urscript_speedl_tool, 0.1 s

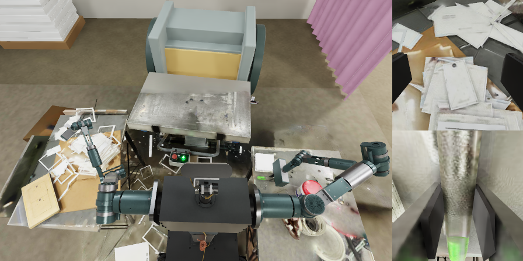R 481 1302 456, -18 98 1, -8 0 -100, 21. L -844 1139 728, -57 75 35, 52 0 85, 73. Camera 1320, -1 84 54, 100 1 0

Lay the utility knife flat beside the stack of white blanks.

speedl(in_tool([0.000, 0.000, 0.000, -0.02, 0.00, 0.03]), a=5) # right
rq_move(203) # right
speedl(in_tool([0.000, 0.000, 0.000, 0.00, 0.00, 0.00]), a=5) # left
rq_move(19) # left
